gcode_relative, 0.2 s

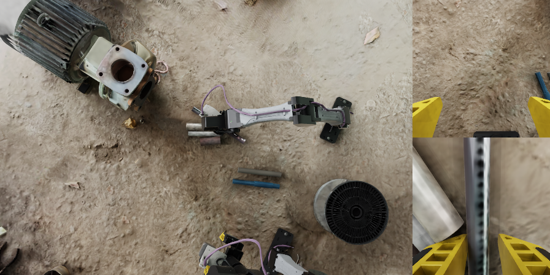R 455 -78 16, 23 -2 -97, -12 -99 -1, 32. L 272 352 311, 47 0 -88, -2 -100 -1, 94. Camera 422 111 1404, 4 -8 -100, -90 -43 0

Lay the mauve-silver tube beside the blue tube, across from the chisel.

T1 G91 G1 X-0.2 Y0.3 Z-0.1 A0.0 B0.0 C0.0 S31.6
